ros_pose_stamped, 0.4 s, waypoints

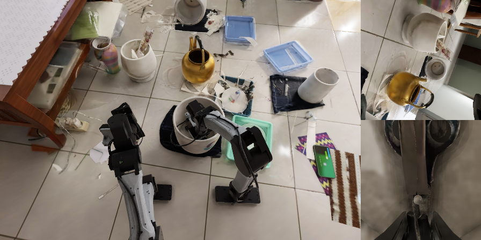R 271 -24 63, 8 6 -100, 54 -84 0, 23. L 234 258 321, 87 19 -46, 40 28 87, 97. Camera -129 41 971, 47 3 -88, 3 -100 -2
right_pose: {position: {x: 0.2714, y: -0.0235, z: 0.0631}, orientation: {x: -0.958, y: -0.282, z: -0.047, w: 0.015}}
right_gripper: {position: 0.0232}
left_pose: {position: {x: 0.2344, y: 0.2584, z: 0.3212}, orientation: {x: 0.470, y: 0.712, z: 0.374, w: 0.363}}
left_gripper: {position: 0.0975}

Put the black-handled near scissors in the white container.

right_pose: {position: {x: 0.2703, y: -0.0268, z: 0.0559}, orientation: {x: -0.959, y: -0.280, z: -0.043, w: 0.011}}
right_gripper: {position: 0.0000}
left_pose: {position: {x: 0.2343, y: 0.2584, z: 0.3213}, orientation: {x: 0.470, y: 0.712, z: 0.375, w: 0.362}}
left_gripper: {position: 0.0982}
